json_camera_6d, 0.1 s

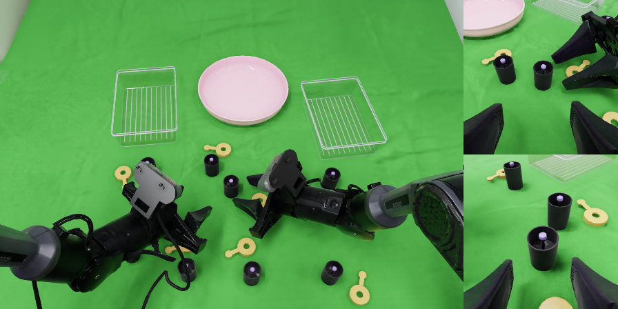R 26 67 752, -77 -11 63, 51 -70 50, 50. L -69 77 682, 55 -26 79, 77 52 -36, 57. Camera 688, 0 -57 -82
{"right": {"position": [0.026, 0.067, 0.752], "rotation": [-0.387, -0.704, -0.596, 0.508, -0.702, 0.499], "gripper": 0.050}, "left": {"position": [-0.069, 0.077, 0.682], "rotation": [0.317, -0.813, -0.488, 0.774, 0.519, -0.362], "gripper": 0.057}}

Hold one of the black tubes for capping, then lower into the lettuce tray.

{"right": {"position": [0.047, 0.060, 0.718], "rotation": [-0.447, -0.693, -0.566, 0.459, -0.720, 0.520], "gripper": 0.050}, "left": {"position": [-0.049, 0.074, 0.708], "rotation": [0.323, -0.806, -0.496, 0.765, 0.531, -0.365], "gripper": 0.056}}
